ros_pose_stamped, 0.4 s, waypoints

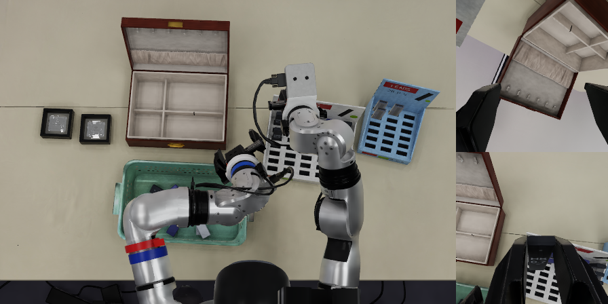R 430 -71 292, 73 11 -68, 13 -99 -2, 19. L 355 29 207, 73 16 -67, -47 82 -32, 69. Camera 1 35 1367, 28 1 -96, 3 -100 0
right_pose: {position: {x: 0.4302, y: -0.0709, z: 0.2916}, orientation: {x: -0.915, y: -0.058, z: -0.399, w: 0.035}}
right_gripper: {position: 0.0193}
left_pose: {position: {x: 0.3551, y: 0.0286, z: 0.2075}, orientation: {x: -0.297, y: 0.864, z: -0.049, w: 0.404}}
left_gripper: {position: 0.0693}

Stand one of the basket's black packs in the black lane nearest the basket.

right_pose: {position: {x: 0.4414, y: -0.0712, z: 0.2386}, orientation: {x: -0.897, y: 0.000, z: -0.441, w: 0.043}}
right_gripper: {position: 0.0060}
left_pose: {position: {x: 0.3146, y: 0.0683, z: 0.1726}, orientation: {x: -0.481, y: 0.856, z: -0.089, w: 0.165}}
left_gripper: {position: 0.0702}
